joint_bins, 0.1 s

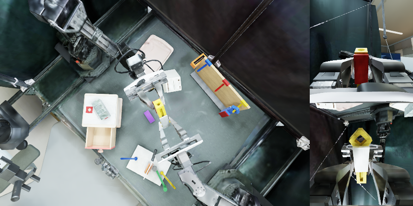R joints 14 -19 36 -87 33 -81, 10 -30 314, 33 90 -28, -94 35 2, 26. L joints 19 5 43 30 -89 -24, 31 26 349, -26 -78 56, -95 33 1, 24. Camera -29 -15 885, 11 10 -99, 69 -72 0

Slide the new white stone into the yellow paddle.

127 128 125 132 127 123 0 128 128 128 128 128 128 0
